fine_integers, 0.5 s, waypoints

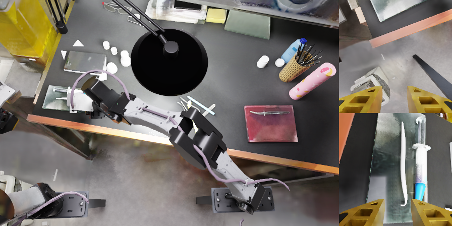R 340 223 51, 33 62 -71, 92 -4 39, 25. L 240 415 169, 22 -14 -97, -51 -86 1, 23. Camera 1 -1 873, 34 -7 -94, -3 -100 7
33958,22253,5082,-18407,-20370,-10995,2498,24018,41523,16868,29347,-7941,3840,2348

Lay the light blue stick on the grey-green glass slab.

30608,15780,9151,-19029,-18719,-12281,2504,24007,41534,16841,29338,-7961,3844,2294
